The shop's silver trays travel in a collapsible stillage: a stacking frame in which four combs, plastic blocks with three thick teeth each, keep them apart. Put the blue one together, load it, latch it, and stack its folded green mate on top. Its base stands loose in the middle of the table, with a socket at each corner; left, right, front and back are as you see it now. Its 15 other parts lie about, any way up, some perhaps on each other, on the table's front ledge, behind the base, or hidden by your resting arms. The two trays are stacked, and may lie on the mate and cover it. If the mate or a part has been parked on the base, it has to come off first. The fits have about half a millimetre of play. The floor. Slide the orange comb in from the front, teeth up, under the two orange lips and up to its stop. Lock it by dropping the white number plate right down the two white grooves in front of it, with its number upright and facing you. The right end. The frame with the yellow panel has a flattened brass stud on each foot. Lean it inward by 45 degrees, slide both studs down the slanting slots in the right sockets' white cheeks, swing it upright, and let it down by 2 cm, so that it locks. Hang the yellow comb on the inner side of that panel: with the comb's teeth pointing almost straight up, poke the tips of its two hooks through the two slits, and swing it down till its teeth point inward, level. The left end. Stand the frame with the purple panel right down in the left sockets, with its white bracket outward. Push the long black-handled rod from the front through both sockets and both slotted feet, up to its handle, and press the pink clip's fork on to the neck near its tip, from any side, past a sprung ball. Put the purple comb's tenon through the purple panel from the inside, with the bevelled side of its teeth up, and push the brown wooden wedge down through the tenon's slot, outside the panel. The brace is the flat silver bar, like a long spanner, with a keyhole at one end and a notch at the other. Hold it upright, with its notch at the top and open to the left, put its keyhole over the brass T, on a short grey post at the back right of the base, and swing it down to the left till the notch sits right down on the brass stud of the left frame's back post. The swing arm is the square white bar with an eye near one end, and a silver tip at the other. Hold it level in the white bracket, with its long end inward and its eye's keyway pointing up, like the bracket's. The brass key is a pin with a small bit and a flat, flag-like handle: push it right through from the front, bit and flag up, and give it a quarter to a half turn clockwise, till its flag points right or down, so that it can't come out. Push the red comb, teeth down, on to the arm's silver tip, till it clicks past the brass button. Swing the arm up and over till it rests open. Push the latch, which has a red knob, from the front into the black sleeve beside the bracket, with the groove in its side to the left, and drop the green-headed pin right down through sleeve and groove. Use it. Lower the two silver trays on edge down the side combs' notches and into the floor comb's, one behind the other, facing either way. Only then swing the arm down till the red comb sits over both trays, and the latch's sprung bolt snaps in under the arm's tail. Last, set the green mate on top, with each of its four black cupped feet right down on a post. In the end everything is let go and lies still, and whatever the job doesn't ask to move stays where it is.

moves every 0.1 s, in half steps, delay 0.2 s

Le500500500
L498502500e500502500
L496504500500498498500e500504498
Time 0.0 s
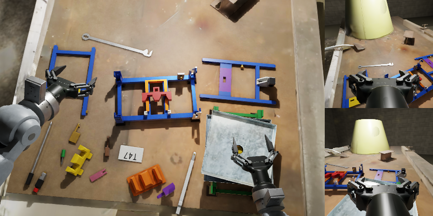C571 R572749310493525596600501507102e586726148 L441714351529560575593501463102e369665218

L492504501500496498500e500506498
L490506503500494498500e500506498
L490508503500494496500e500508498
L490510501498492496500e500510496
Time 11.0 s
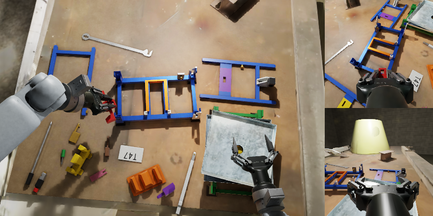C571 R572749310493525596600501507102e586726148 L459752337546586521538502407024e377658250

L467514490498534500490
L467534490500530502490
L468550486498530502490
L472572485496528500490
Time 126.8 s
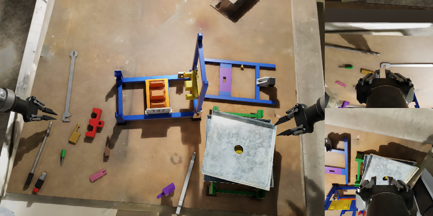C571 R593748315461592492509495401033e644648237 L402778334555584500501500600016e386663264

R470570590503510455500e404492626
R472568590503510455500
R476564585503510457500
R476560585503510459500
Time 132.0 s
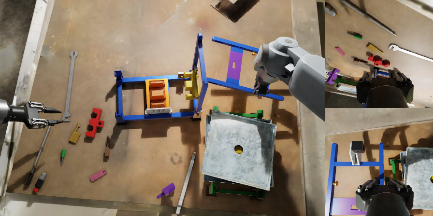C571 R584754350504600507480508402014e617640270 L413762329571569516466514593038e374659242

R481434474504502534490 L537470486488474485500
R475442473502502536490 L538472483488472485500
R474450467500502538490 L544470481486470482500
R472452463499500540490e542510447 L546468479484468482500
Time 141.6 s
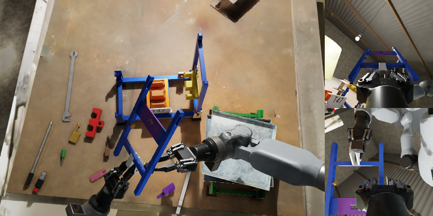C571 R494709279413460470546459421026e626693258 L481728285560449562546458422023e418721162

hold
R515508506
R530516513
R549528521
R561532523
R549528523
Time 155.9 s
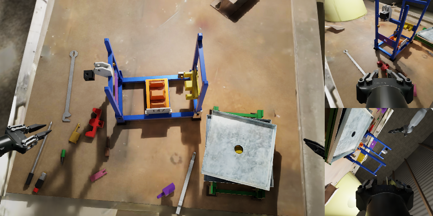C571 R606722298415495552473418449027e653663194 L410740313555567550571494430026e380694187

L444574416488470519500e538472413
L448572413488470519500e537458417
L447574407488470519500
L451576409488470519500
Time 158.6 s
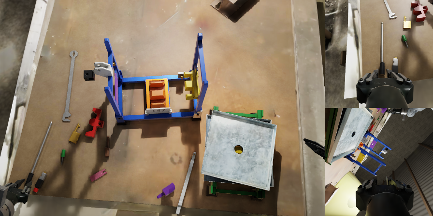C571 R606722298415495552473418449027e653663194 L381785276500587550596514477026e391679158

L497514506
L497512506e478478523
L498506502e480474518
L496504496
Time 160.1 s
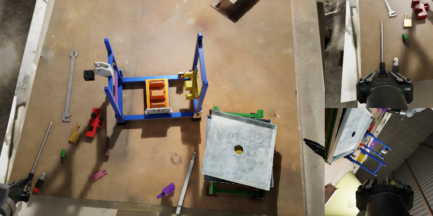C571 R606722298415495552473418449027e653663194 L381788277500587549596514476016e387675162

hold
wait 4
L500486500
L500470500
L508456499e494458499
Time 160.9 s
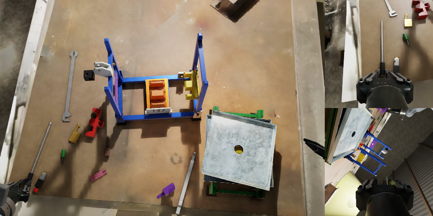C571 R606722298415495552473418449027e653663194 L380787277500587549596514476016e387674162

L514452498500500496490e492446501
L548468496499498490490
L576484493498494482490
L604492490499492474490e498474500
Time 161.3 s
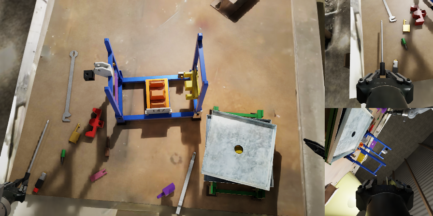C571 R606722298415495552473418449027e653663194 L382779277501587549597512477016e386668162

L614490491501490472490e493464507
L625492484499492470490
L631490485498490468490
L631488485498488466490e493482509
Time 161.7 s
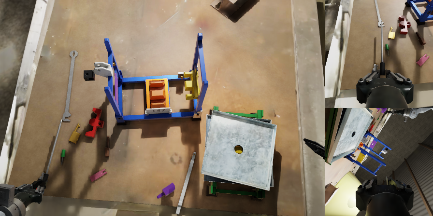C571 R606722298415495552473418449027e653663194 L402777275513586548599494484016e386664161

L633488487498490466490e482472522
L633492481496492468490
L633490483498490466490
L634486489500488466490e491512513
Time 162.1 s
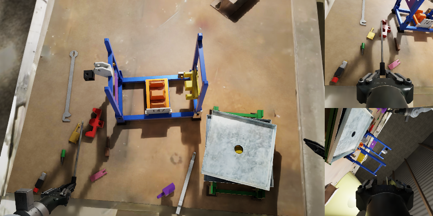C571 R606722298415495552473418449027e653663194 L428775272529582549595470493016e385663162

L629486487498488468490e488514519
L615490487497492472490
L600490493499492476490
L570492498500494482490
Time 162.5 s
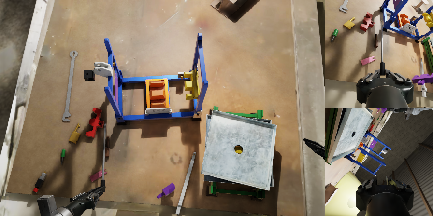C571 R606722298415495552473418449027e653663194 L453774269543575551586449502016e384666164

L550494496500498486490
L522496501
L508500499
hold
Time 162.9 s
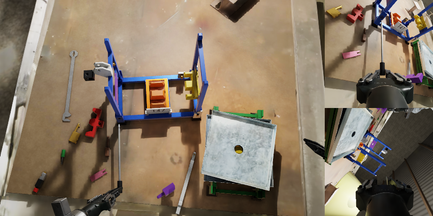C571 R606722298415495552473418449027e653663194 L466773268550569552580440504016e384671165

hold
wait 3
L501498508
L500498514500498500490
L499500512
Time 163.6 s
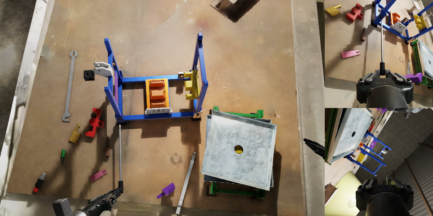C571 R606722298415495552473418449027e653663194 L466773269550569553579439504016e384672165

L499500510
L499500512500498500490
L497502512
L499502506
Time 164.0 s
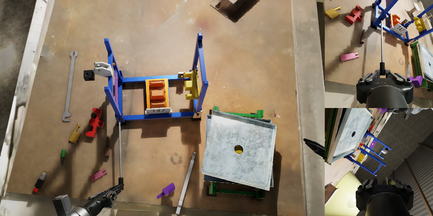C571 R606722298415495552473418449027e653663194 L466772272549569553579439505016e383674167

hold
hold
hold
hold
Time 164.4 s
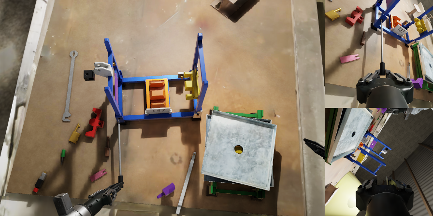C571 R606722298415495552473418449027e653663194 L466772273549569554579439505016e383675167

hold
L499500508
L498500518
L499500522
L499500522
L497502523
L497502523
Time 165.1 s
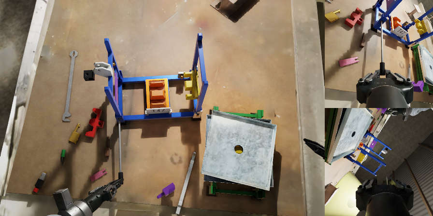C571 R606722298415495552473418449027e653663194 L466772276549569554579439506016e382677170

L496502539
L496502557
L493500565
L495502563
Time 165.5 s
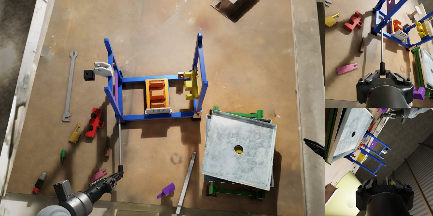C571 R606722298415495552473418449027e653663194 L466772282549569554579439506016e381680174

L495502563
L495502563
L496502537e489504542
L496502533e490500537
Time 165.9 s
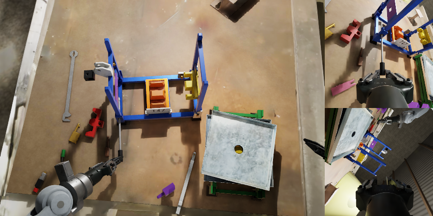C571 R606722298415495552473418449027e653663194 L465772297549569554579439506016e377687187

L498502538
L495500541
L496502521
L498502516
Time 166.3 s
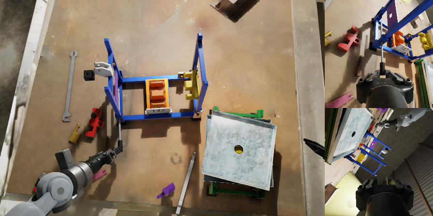C571 R606722298415495552473418449027e653663194 L464772305549569554579439506016e375688195

L498502518
L498502520
L498502516
L500502514
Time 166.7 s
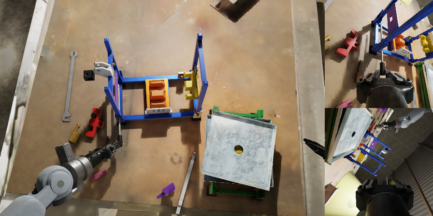C571 R606722298415495552473418449027e653663194 L464772309549569554579439506016e375690199

L499502512
L499502512
L499502510
L498502504
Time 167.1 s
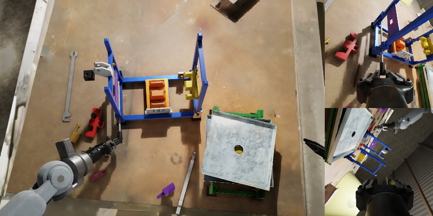C571 R606722298415495552473418449027e653663194 L464772312549569554579439506016e375691201

hold
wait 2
L500502498502502500508
hold
L499502508
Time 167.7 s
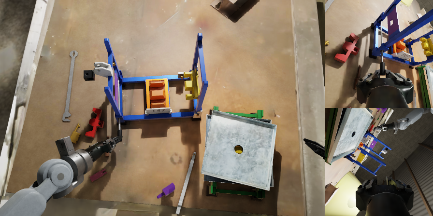C571 R606722298415495552473418449027e653663194 L464772313549568554579439505016e375692202

L498500518
L499500522
L499500522
L499500522
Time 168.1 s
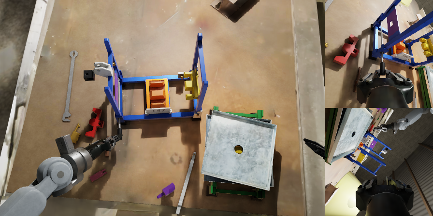C571 R606722298415495552473418449027e653663194 L463772315549568554579439504016e376693204

L499500522
L500500520e511526505
L500500518e512526503
L500500516
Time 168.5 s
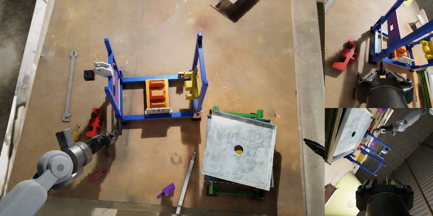C571 R606722298415495552473418449027e653663194 L463772320549568554579439504017e376695206

L500500514
L500500514
L500500516
L501500510
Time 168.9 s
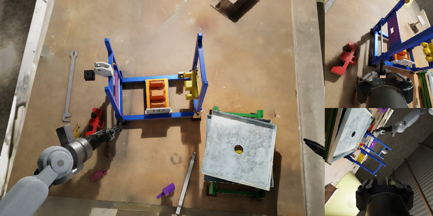C571 R606722298415495552473418449027e653663194 L463772323549568554579439504017e378698207

hold
hold
hold
hold
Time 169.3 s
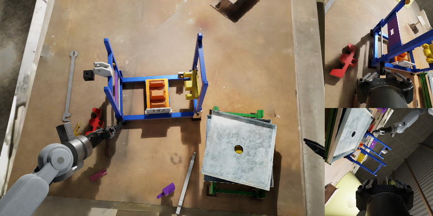C571 R606722298415495552473418449027e653663194 L463773324549568554579439504017e378699209

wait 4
L500500500500500500520
L500500500500500500520
L500500500500500500515
hold
hold
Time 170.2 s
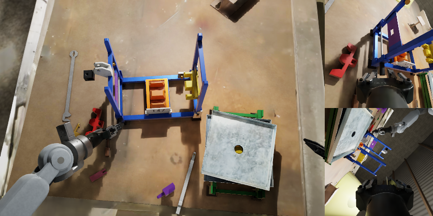C571 R606722298415495552473418449027e653663194 L463772325549568554579439504034e378699208

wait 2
L493490491
L484480484
L477466476
L474458469
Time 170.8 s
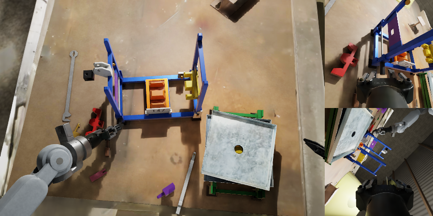C571 R606722298415495552473418449027e653663194 L462771323549568554579439505036e377697207

L481466474e478436486
L490478481e483450496
L497490490
L502496496
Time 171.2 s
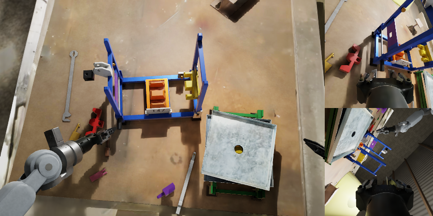C571 R606722298415495552473418449027e653663194 L457765319549568554579439505036e374687204

hold
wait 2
L497502490502508504506
L492504483503514508506
L480514464506524515500e491460493
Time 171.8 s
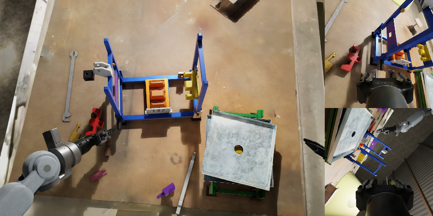C571 R606722298415495552473418449027e653663194 L457764317550568554580440503037e373684203

L470518451510534521500e490452487
L464526434511544527500
L458528430511548529500
L456528429511548529500e497456476
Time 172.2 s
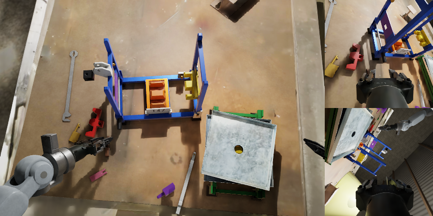C571 R606722298415495552473418449027e653663194 L454766311552570549584448486041e372678201

L456526429513548529500e496448482
L459524428513548529500
L461524428513548529500
L466520435511544525500
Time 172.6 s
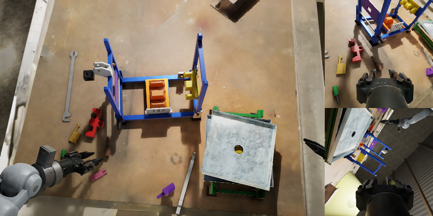C571 R606722298415495552473418449027e653663194 L444772294551578536580473446041e371669195

L469518441511540523500e502464486
L474514453510532519500e501466490
L481512458506526515500
L489508471503518510500
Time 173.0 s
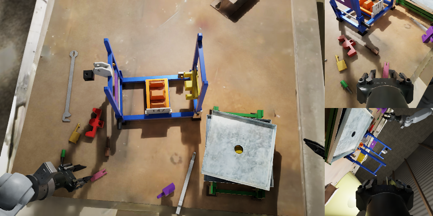C571 R606722298415495552473418449027e653663194 L437777281545585528561493421041e372663191

L494504483503512506500
L495502493502506502500
hold
L496502498
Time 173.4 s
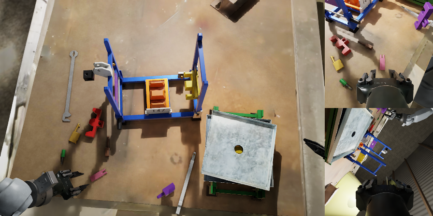C571 R606722298415495552473418449027e653663194 L434778276543587525552499414041e372660189

L498502498
hold
hold
L498502498
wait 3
L504518504
L511530507
L517528508
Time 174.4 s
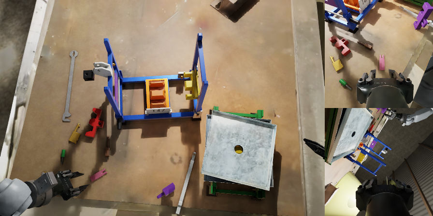C571 R606722298415495552473418449027e653663194 L434779276543587525551499414041e372660190

L513520507
L511516507
L509514507
L507512507
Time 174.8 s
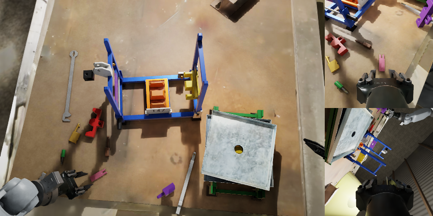C571 R606722298415495552473418449027e653663194 L437785277543587525551499414041e371661196

L507512505
L509512505
L509512505
L507508505
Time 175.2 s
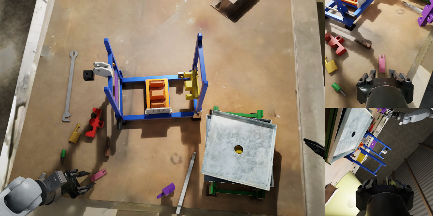C571 R606722298415495552473418449027e653663194 L438787277543587525551499414041e370662200

L502504504
L498504500
L496504498
L496504498
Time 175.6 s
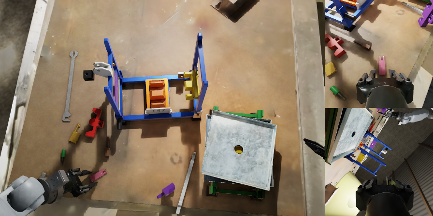C571 R606722298415495552473418449027e653663194 L439788278544586525551499414042e370662203

L496504498
L496504498
L496504498
L498504498
L498504498
L496504498
L496504498
L496504498
L496504498
L496504498498500502460
L496504498498500502460
L494502501500500502469
L496502500500500502481
L496502500500500502481
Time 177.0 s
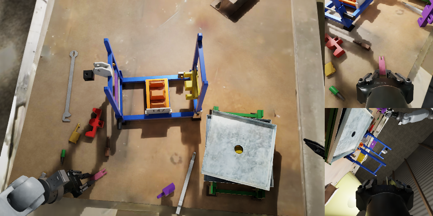C571 R606722298415495552473418449027e653663194 L440788278544586525551499414020e370662202

L496502500500500502481
L496502500
L494502501
L494502501
L496502500
L496502500
L496502500
L496502500
L496502500
L496502500
L496502500
L496502500
L496502500
L496502500
L496486500
L496468500
L503452508502500500490
L506444517506502501490
L503454542515506506490
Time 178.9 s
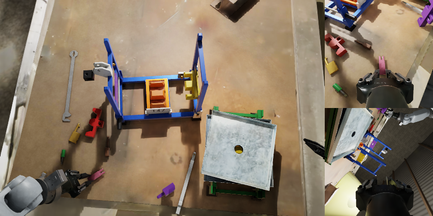C571 R606722298415495552473418449027e653663194 L438785278542587524551499414020e370662199

L499464564523510511490
L495462593534514516490
L493458614541516519490
L494454623543518521490
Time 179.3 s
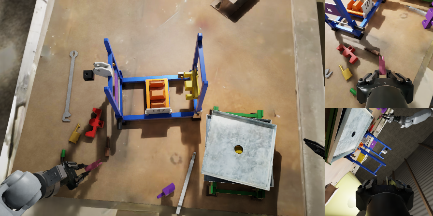C571 R606722298415495552473418449027e653663194 L436777288537587534546514413020e371662197

L494454625545518523490
L493456628545518523490e494492567
L492460624543518523490e497492575
L490462626545518525490
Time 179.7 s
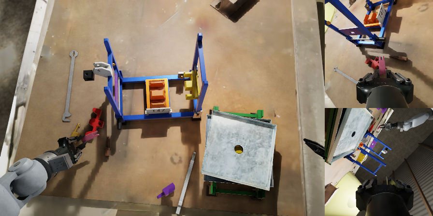C571 R606722298415495552473418449027e653663194 L433769314528578557530549418020e370662206

L492466626545520523490
L495472613539518522490
L490476604537514520490
L500488589534516518490
